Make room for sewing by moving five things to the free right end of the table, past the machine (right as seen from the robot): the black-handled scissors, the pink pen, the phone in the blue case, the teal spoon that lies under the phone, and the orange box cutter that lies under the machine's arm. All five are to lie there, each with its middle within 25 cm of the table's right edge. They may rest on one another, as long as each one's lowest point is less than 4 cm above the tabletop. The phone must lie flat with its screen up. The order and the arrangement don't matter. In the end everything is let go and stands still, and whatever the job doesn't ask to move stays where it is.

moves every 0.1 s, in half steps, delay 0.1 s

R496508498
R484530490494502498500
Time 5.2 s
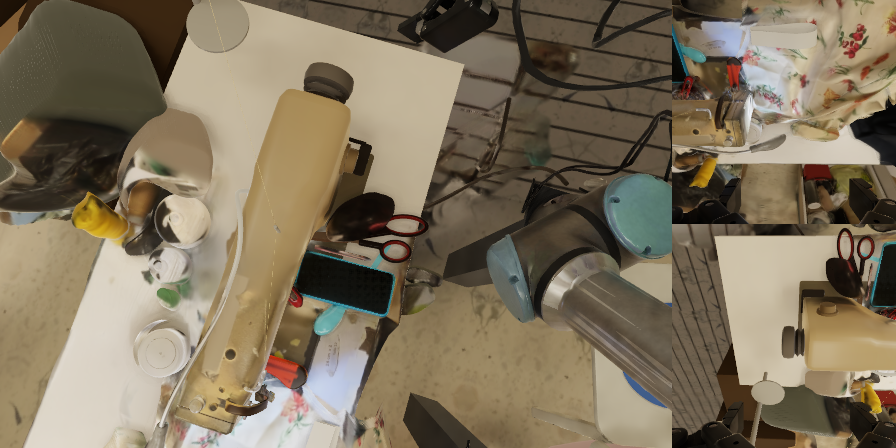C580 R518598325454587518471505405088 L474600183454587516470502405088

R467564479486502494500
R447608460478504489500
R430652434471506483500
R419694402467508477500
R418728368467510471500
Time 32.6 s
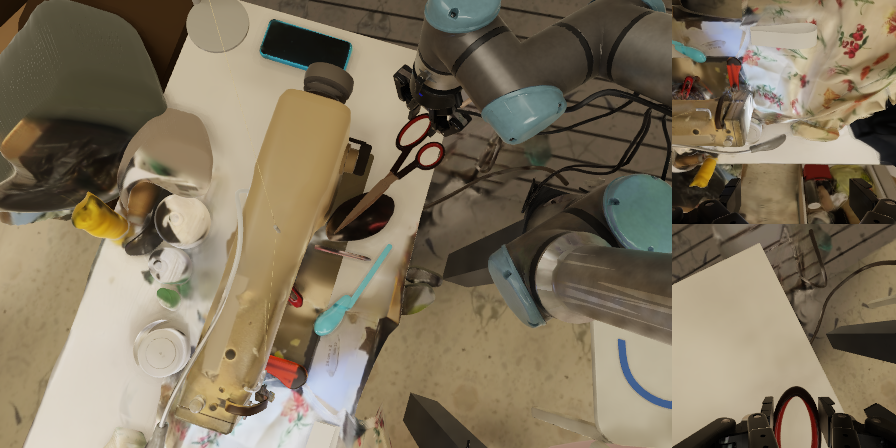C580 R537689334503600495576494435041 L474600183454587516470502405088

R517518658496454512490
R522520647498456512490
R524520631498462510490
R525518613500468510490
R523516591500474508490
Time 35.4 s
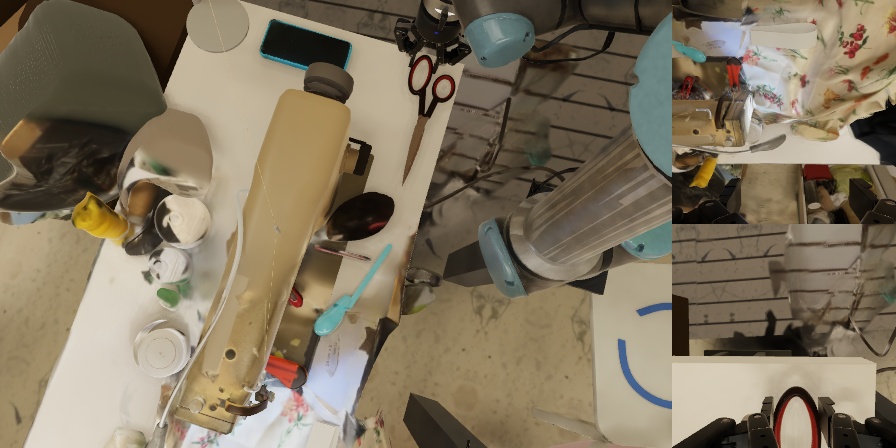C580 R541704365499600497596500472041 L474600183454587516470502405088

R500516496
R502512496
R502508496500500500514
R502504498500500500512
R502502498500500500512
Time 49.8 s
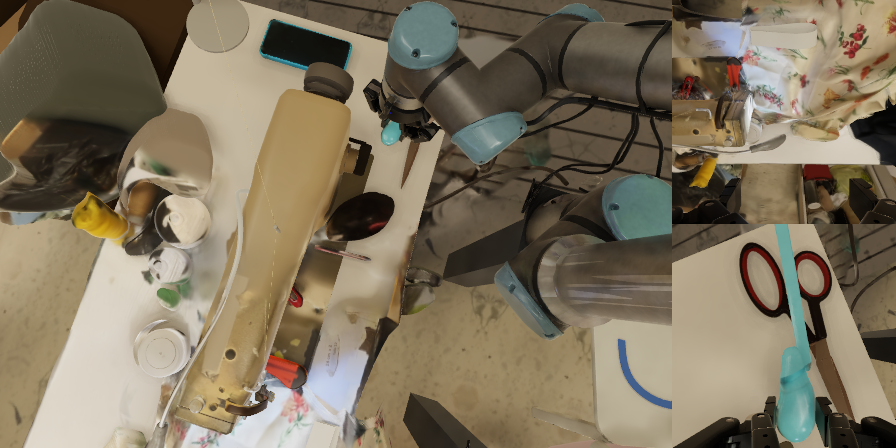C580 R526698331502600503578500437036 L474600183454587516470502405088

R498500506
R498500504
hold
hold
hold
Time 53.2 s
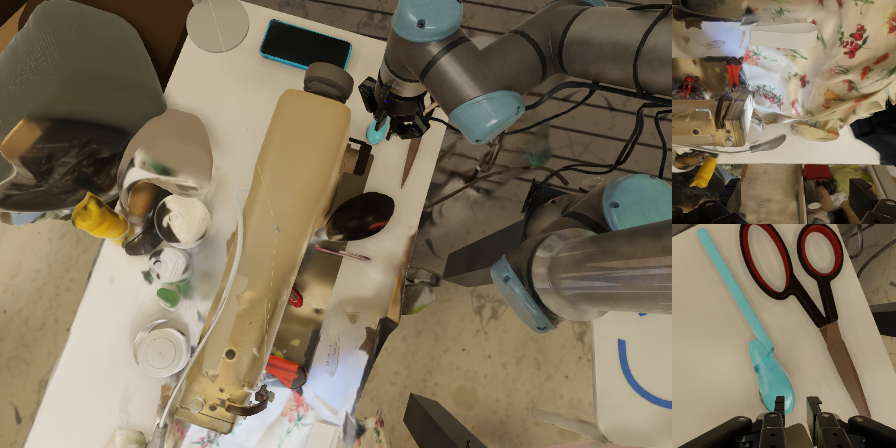C580 R522697329495600493570499429022 L474600183454587516470502405088

R517464471504564494500
R519464471504564494500
R519464469504564494500
R519464469504564494500
R519464469504564494500
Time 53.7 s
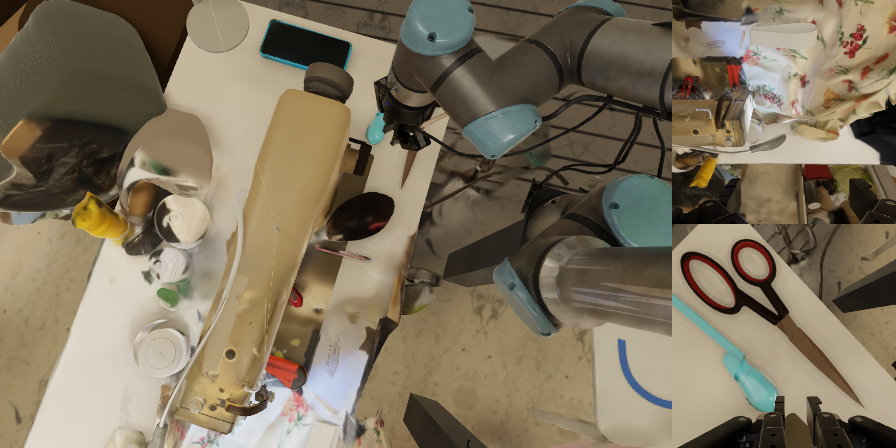C580 R525692325496600497543499410022 L474600183454587516470502405088

R519464469504564494500
R517464471504564494500
R517464471504564494500
R517464471504564494500
R513470480502548496500
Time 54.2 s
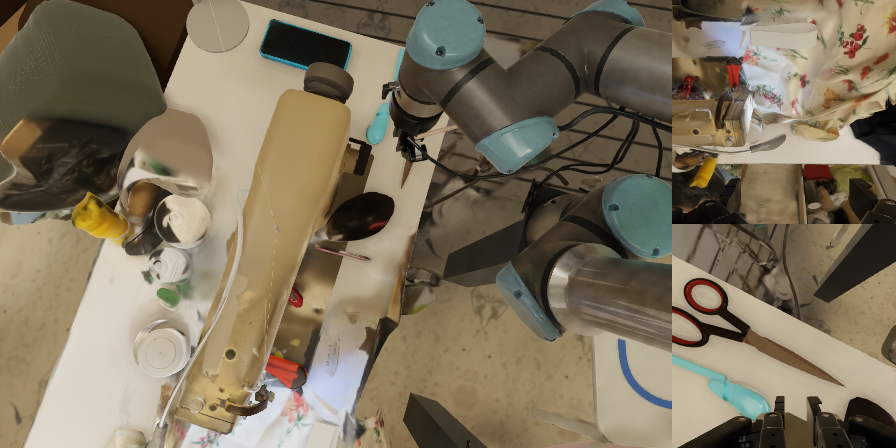C580 R528687320499600499511499401022 L474600183454587516470502405088

R508478486502534498500
R504486492500520498500
R502492496500510500500
R500494498
R500496500
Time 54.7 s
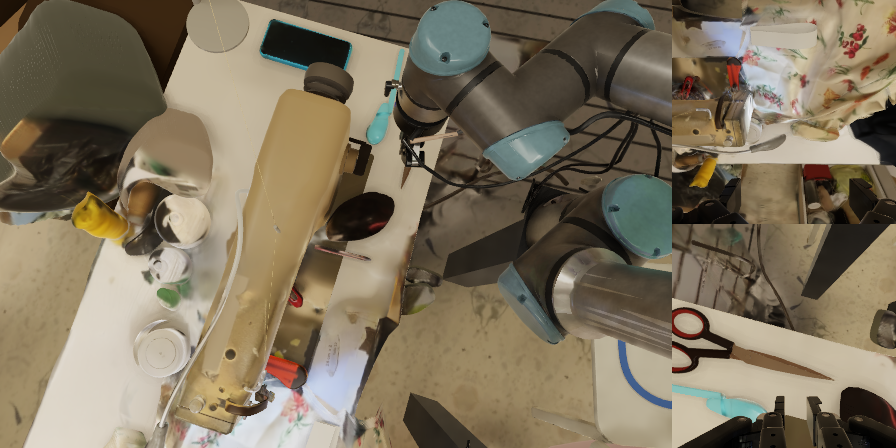C580 R529684318500600500496500400022 L474600183454587516470502405088

R500496500
hold
hold
hold
hold
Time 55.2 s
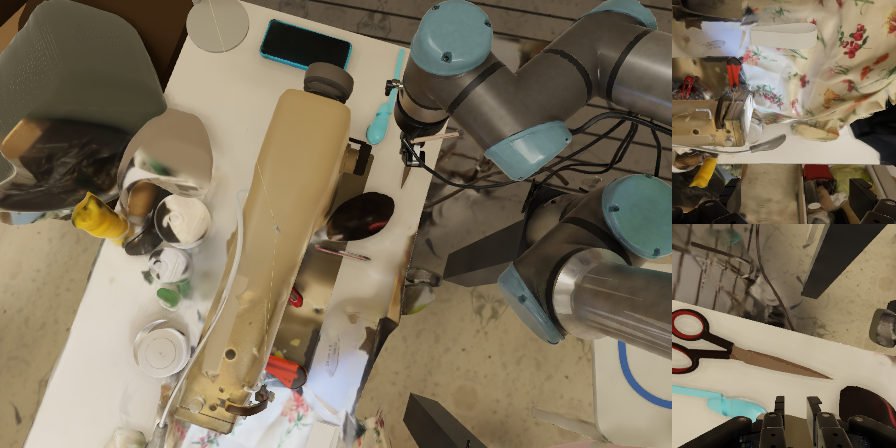C580 R529684318500600500496500400022 L474600183454587516470502405088

hold
R496502496
R483506480500502500500
R465512455500506500500
R444518424500510500500
R429524392500514498500
R422530362500518498500
R421534338500520498500
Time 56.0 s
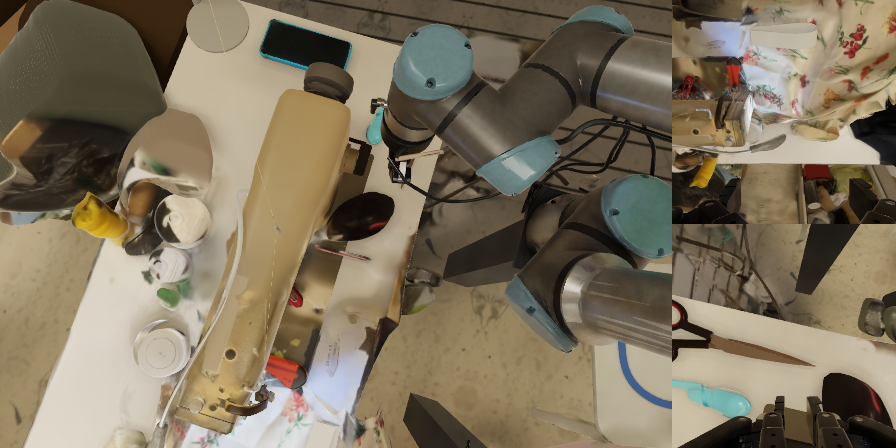C580 R521686308500600500491499400022 L474600183454587516470502405088

R427538324500522500500
R439538320500522500500
R453536327502520500500
R465532347500516500500
R478526383500512500500
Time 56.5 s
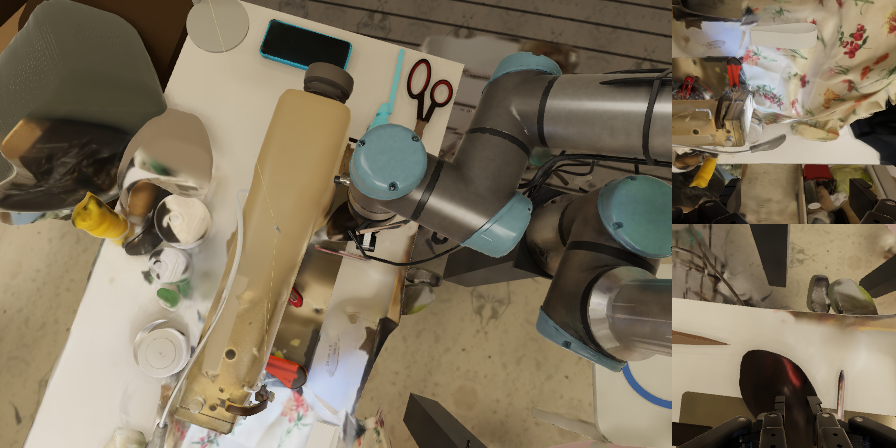C580 R512691283500600500481500402022 L474600183454587516470502405088

R488518422500508500500
R495512454
R497506474
R500504486
R500502492
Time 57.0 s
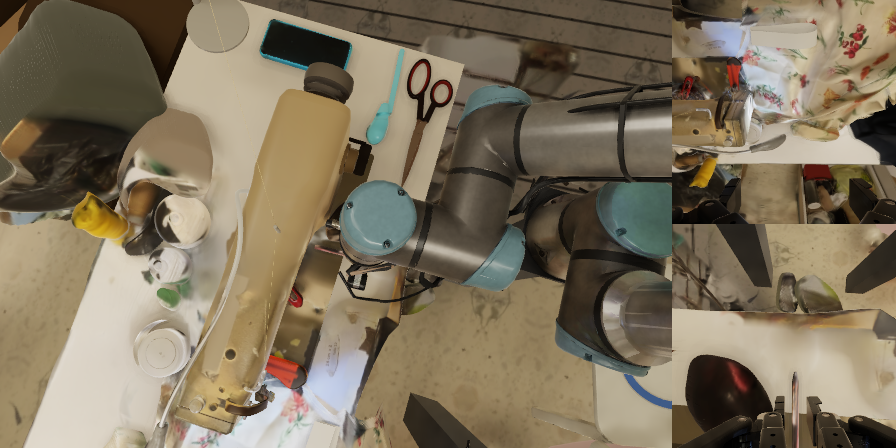C580 R510693274500600500477500403022 L474600183454587516470502405088

hold
hold
hold
hold
hold
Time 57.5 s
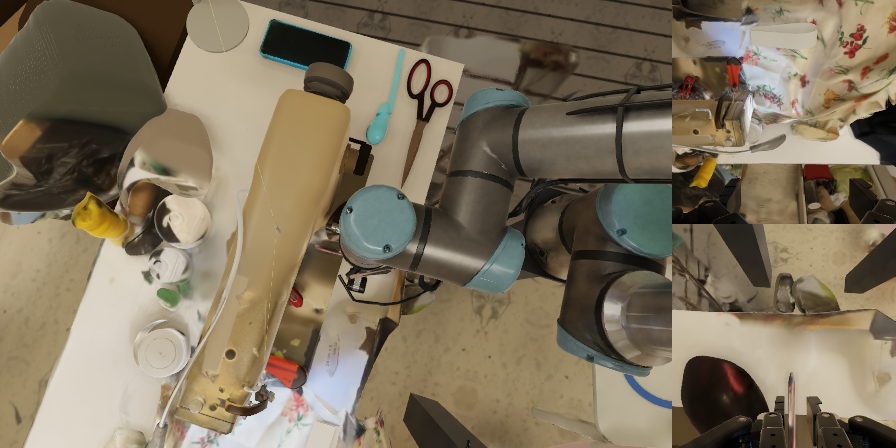C580 R510694273500600500477500403022 L474600183454587516470502405088

hold
R496520504
R492556504
R490574504
R494566504
R496548504
R500528502
R502514502
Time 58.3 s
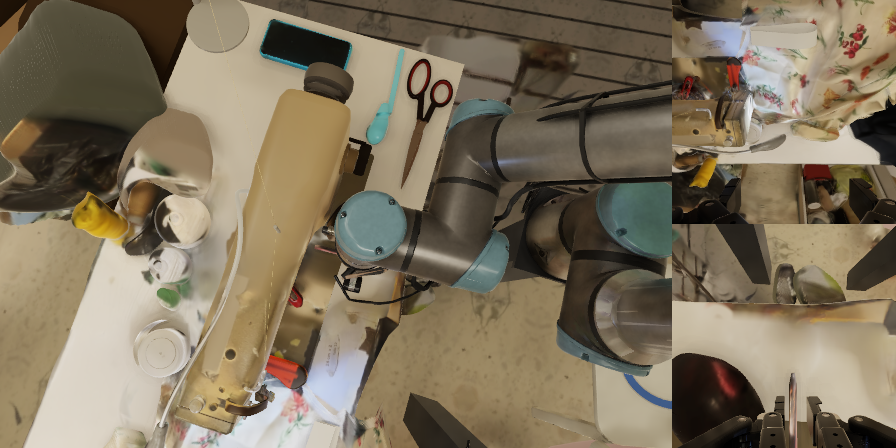C580 R509702273500600500477500403022 L474600183454587516470502405088

R502508502
R502504502
hold
hold
hold
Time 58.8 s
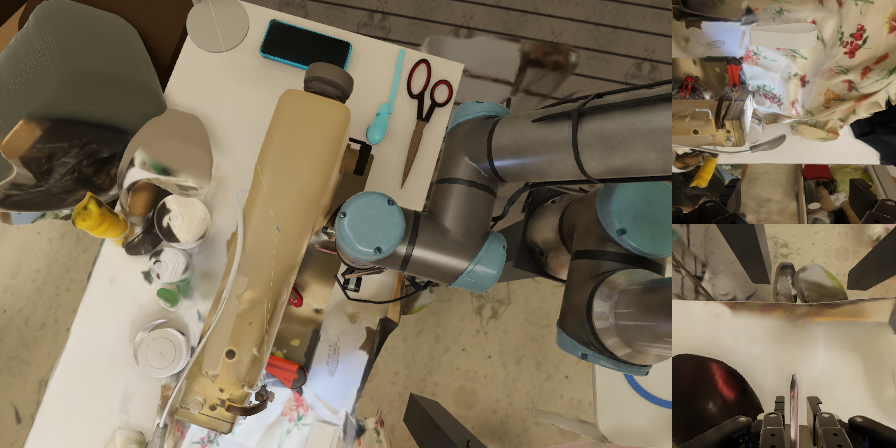C580 R509703274500600500477500403022 L474600183454587516470502405088

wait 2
R500504500
R498510500
R498516500
R496518500
R496518500
R496518500
R498514500500500500479
R498510500500500500479
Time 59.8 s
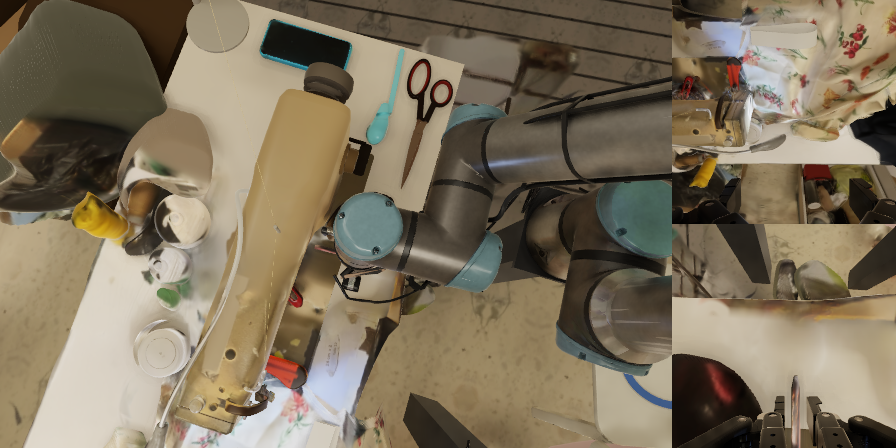C580 R508706274500600500477500403022 L474600183454587516470502405088

R500506500500500500479
hold
R500502500500500500490
R500500500500500500494
R500500498500500500494
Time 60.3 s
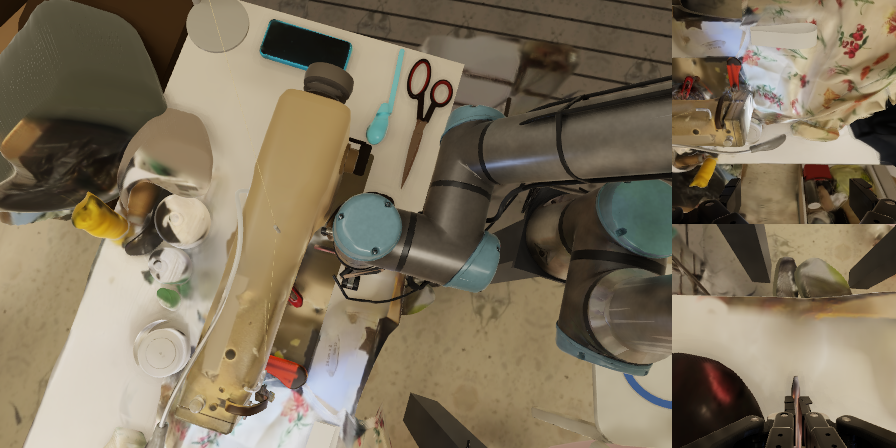C580 R508706274500600500477500403007 L474600183454587516470502405088

R502500498500500500494
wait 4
R502490498
R502478498500502498494
R506470498500510498494
R508460500500516500494
R512458500500526500494
R518458499500534502494
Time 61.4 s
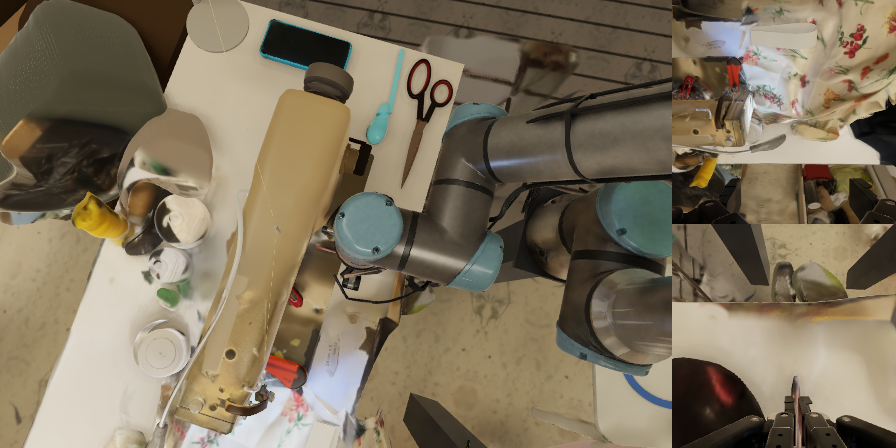C580 R509703273500600500473500404007 L474600183454587516470502405088

R520458499502540502494
R522460497502544502494
R526460497500546500494
R526460497500546500494
R526460497500546500494
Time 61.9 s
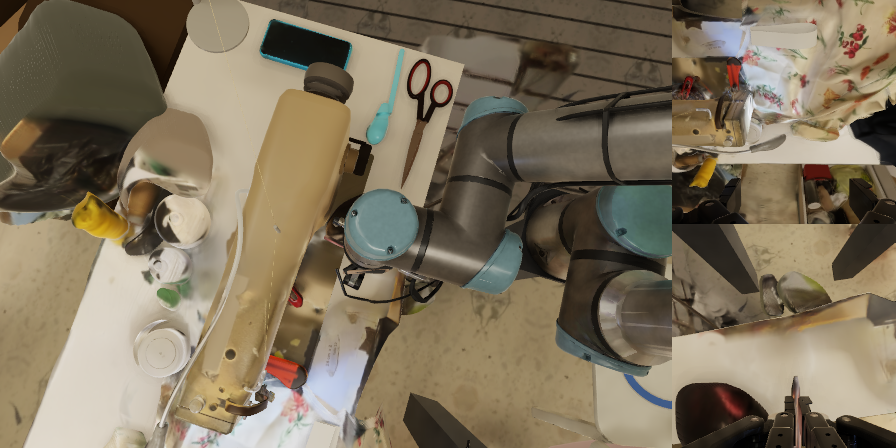C580 R512697273500600500453500412007 L474600183454587516470502405088

R526462497500546502494
R526462497500546502494
R526462497500546502494
R526462497500546502494
R526462497500546500494
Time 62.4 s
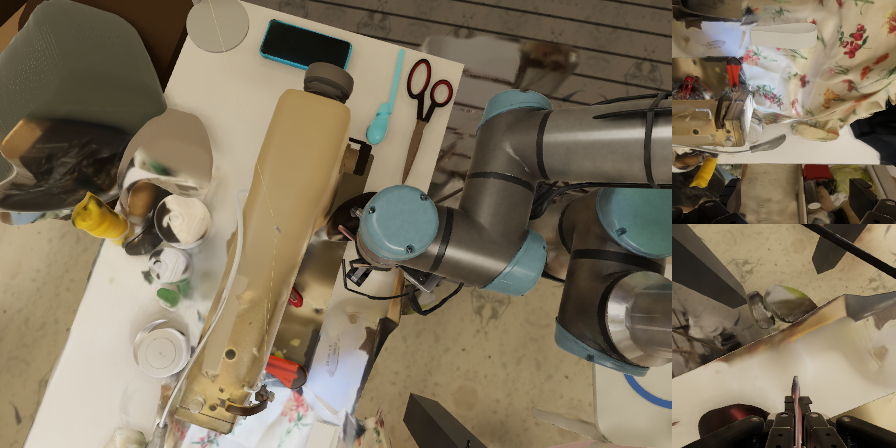C580 R516692273499600500433500426007 L474600183454587516470502405088

R526462497500546500494
R526462497500548500494
R520470499500536500494
R514478500500524502494
R506484500500514502494
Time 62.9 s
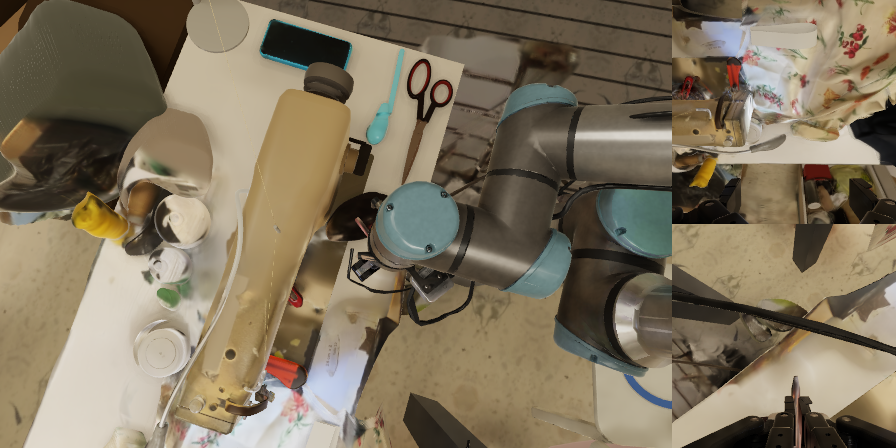C580 R520687272499600500418500442007 L474600183454587516470502405088

R502490500500508502494
R502494500
R502496500
hold
hold
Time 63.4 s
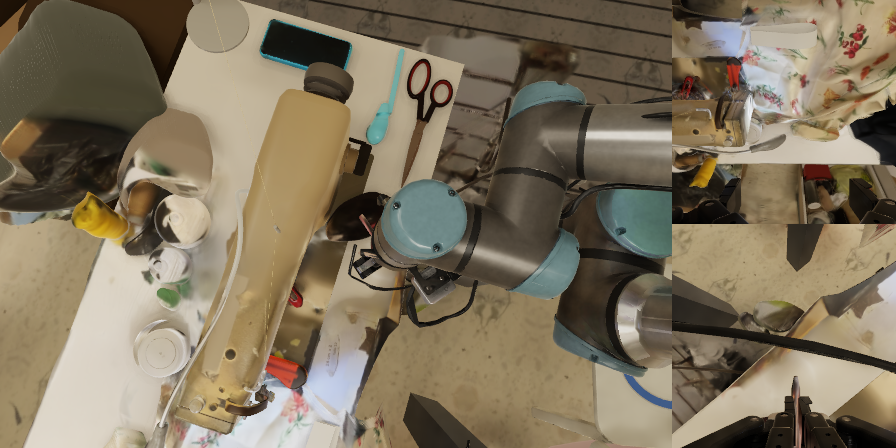C580 R520686273499600500416499445007 L474600183454587516470502405088

hold
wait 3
R498504514502506500494
R498514554506522500494
R499526612512548502494
R511538674518574503494
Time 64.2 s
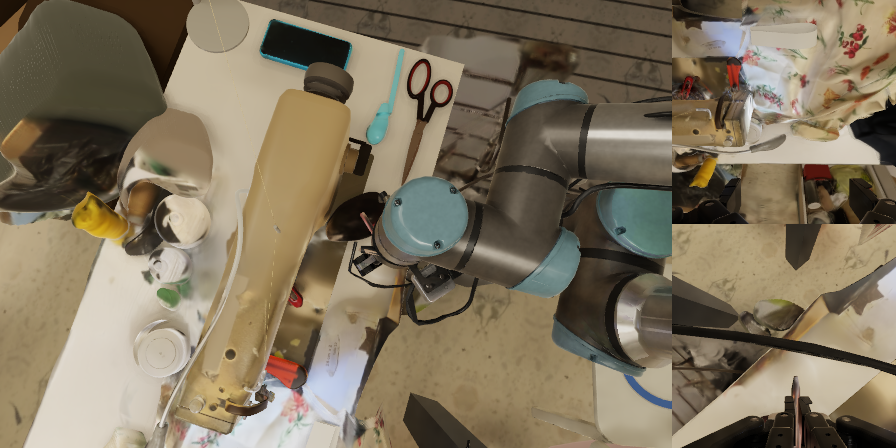C580 R520687276498600502414499449007 L474600183454587516470502405088

R531546721524598503494
R555550746528612503494
R552538695522590503494
R568534684522588503494
R575528658520580501494
